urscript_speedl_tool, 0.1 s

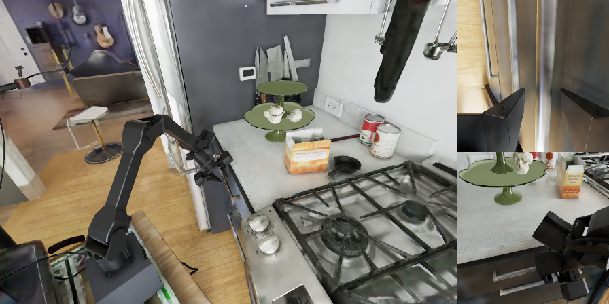R -82 625 759, 48 87 15, 83 -50 24, 32. Camera 544, -5 54 84, 100 9 0

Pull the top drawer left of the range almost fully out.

speedl(in_tool([0.005, -0.002, 0.018, 0.00, 0.00, 0.00]), a=5)
rq_move(162)
